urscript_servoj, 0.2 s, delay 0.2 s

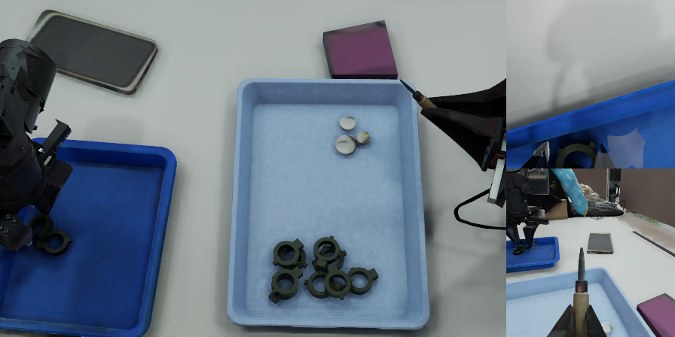R joints -5 124 61 63 -76 -1, 457 -175 122, 33 94 -1, 94 -33 -3, 10. L joints -10 119 90 -61 -3 -72, 390 242 21, -5 7 -100, 89 -45 -7, 38. Camera 12 -18 860, 46 3 -89, 0 -100 -3
servoj([-0.0791, 2.1657, 1.0635, 1.0984, -1.3300, -0.0214]) # right
rq_move(228) # right
servoj([-0.1665, 2.0722, 1.5749, -1.0638, -0.0603, -1.2587]) # left
rq_move(150) # left

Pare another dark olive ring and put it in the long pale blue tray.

rq_move(255) # right
rq_move(255) # left
